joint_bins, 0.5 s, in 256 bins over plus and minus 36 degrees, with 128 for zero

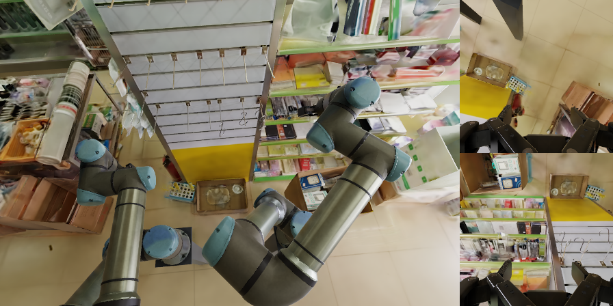R joints 44 -128 110 -96 -71 -40, 372 -340 1581, 49 -3 -87, 2 100 -2, 88. L joints 94 -124 133 -105 -82 -15, 266 461 1365, 9 15 -98, -34 93 11, 87. Camera -123 9 2245, 47 -3 -88, -9 -100 -2

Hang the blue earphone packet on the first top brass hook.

128 128 128 128 128 128 255 141 130 141 128 128 128 254
